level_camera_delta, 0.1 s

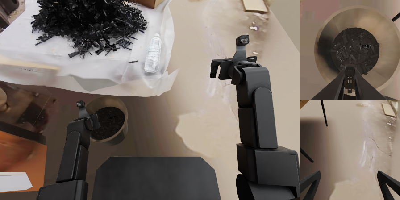R 298 391 383, 8 54 84, 99 -13 -1, 99. L -295 642 238, -14 86 49, 96 -1 29, 16. Base. Camera 1017, 0 87 49, 100 0 0

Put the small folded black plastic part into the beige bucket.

R500500500 L504527509497503499494 B500500500
